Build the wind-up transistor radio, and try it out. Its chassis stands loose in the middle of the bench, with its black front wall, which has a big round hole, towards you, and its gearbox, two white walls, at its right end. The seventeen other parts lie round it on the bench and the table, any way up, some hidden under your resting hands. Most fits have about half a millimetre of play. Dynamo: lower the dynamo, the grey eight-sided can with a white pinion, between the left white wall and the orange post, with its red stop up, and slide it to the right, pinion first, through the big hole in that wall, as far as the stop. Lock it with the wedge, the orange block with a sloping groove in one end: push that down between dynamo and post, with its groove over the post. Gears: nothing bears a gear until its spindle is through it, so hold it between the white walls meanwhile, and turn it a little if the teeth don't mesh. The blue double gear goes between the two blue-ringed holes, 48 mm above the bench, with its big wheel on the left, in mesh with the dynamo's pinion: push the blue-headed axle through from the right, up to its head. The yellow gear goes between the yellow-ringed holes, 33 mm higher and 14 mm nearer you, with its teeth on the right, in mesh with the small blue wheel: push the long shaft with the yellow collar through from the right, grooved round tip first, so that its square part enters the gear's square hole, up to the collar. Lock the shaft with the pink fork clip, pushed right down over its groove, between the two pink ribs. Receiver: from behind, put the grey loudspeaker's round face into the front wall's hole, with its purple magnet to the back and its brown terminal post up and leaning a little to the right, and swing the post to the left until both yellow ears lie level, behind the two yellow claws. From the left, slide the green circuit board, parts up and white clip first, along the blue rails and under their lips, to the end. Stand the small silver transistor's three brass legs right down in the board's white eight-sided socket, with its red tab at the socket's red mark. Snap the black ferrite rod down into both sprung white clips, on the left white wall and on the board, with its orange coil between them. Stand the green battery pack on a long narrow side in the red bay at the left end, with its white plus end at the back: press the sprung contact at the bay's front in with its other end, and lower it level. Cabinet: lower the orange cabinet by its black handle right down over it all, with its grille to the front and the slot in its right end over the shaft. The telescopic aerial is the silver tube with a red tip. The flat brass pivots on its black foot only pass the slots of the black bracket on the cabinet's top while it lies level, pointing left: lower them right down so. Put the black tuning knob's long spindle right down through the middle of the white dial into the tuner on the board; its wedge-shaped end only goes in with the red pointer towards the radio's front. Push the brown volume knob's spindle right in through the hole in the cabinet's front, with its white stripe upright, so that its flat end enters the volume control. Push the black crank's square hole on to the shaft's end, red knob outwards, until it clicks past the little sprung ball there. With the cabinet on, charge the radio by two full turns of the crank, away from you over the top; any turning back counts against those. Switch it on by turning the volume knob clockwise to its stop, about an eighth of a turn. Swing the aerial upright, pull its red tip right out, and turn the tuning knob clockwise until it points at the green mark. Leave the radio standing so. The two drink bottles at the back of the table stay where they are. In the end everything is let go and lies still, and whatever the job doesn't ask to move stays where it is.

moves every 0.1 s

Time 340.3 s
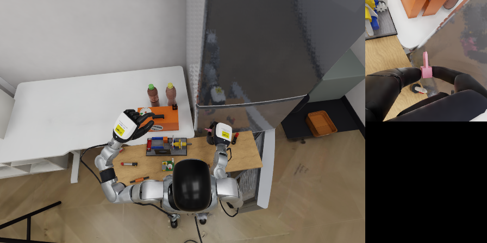C562 R538744361458574553534459585013e560737275 L467684346582529548519405525034e430714277

R477477510511489505492 L523488495510512516500
R478478507510490504492 L520490494510510517500
R479478506509491505492 L518492495510509518500
R480478505509491505492 L515495496509507519500
R481478504509491505492 L513496497509505520500
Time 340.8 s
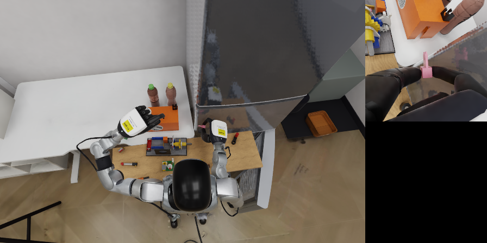C562 R528737363446564555524449583013e560737275 L476679344579546541550413503034e428704288

R482478503509491505492 L510498498509503520500
R482479502508491505492 L508498499509501520500
R483479501508491505492e497501501 L505499500508499520500e499472505
R484479501508492505492e497501501 L502500502508498520500
R485478500508492506492 L501501504508497520500
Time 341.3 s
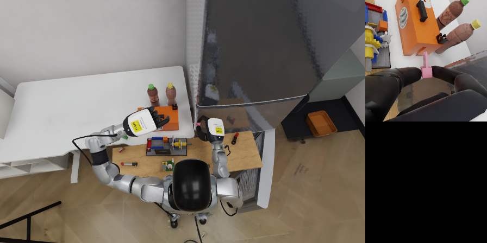C562 R522731364436555554518442580013e560737275 L479678343563563546573432493034e427694291

R484479499508491506492 L500501504508497520500
R484477498508490508492 L496503507507494520500
R484475497509490509492 L495505508507494521500
R484472495508489510492 L495507509507493520500
R485471494508489511492 L495508509506493521500e502479495
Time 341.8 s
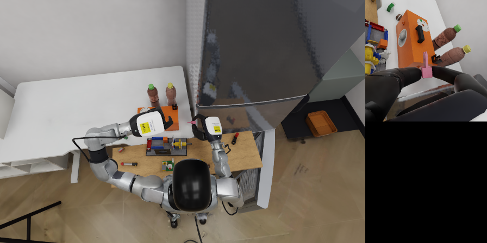C562 R515722362424542549513435575013e561736275 L479679344536573558592463490034e428684293

R488469493508488514492 L495510509506493521500e502480494
R491468492507488517492 L496510510506493521500
R498468492505488520492 L499514509505494520500
R503469493502489523492 L499515509506494521500
R510474495499491524492 L502518506506497521500
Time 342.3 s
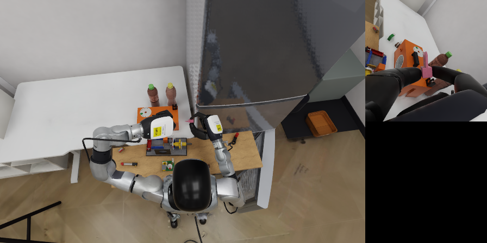C562 R513713360410520538517435574013e562736276 L479685346506574567600498494034e429677292

R514478498496493525492 L506518503506500520500
R517484500494494525492 L509520500505502520500
R518487501492495525492 L511520497505503520500
R519492501491496524492 L513522493505506520500
R518494502490496524492 L514523491505507519500
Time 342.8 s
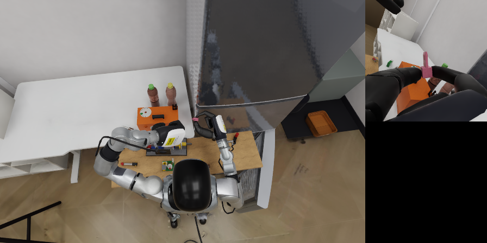C562 R518711360405494532531452582013e561736275 L484695343488568572594531487034e432674296

R517497502489496523492 L514523489505509518500
R516498502489496523492 L514522488505510517500
R511497501492497516492 L509513494504507511500
R509498501493497514492 L508511495503506509500
R508498500494497513492 L508509496503505508500
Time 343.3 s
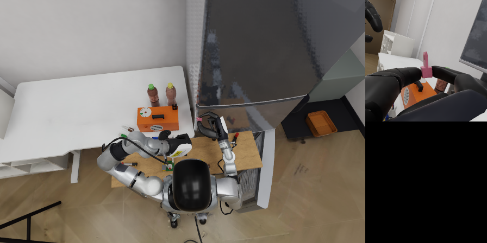C562 R522713361407478531536473589013e559737273 L489704336485562577582552474034e434673300

R508498500494497514492 L509510495504506508500
R507497500495498512492 L506506498503504505500
R504497500497498507492 L503504499501502503500
R503498500499499504492 L501501500500501501500
R502497500 L500501500499500501500
